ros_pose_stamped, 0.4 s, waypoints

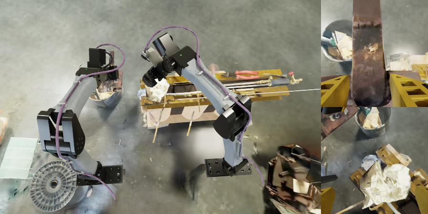R 413 25 180, 25 47 -85, 75 -64 -13, 90. L 476 240 108, 56 -2 -83, 1 -100 3, 42. Camera 19 17 866, 32 -2 -95, -6 -100 0
right_pose: {position: {x: 0.4133, y: 0.0248, z: 0.1797}, orientation: {x: -0.880, y: -0.387, z: -0.216, w: 0.171}}
right_gripper: {position: 0.0900}
left_pose: {position: {x: 0.4763, y: 0.2397, z: 0.1085}, orientation: {x: 0.957, y: 0.010, z: 0.290, w: 0.014}}
left_gripper: {position: 0.0422}

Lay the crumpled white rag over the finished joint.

right_pose: {position: {x: 0.3933, y: 0.0269, z: 0.1401}, orientation: {x: -0.880, y: -0.451, z: -0.134, w: 0.066}}
right_gripper: {position: 0.0907}
left_pose: {position: {x: 0.4663, y: 0.2601, z: 0.1160}, orientation: {x: 0.960, y: -0.005, z: 0.277, w: -0.032}}
left_gripper: {position: 0.0000}
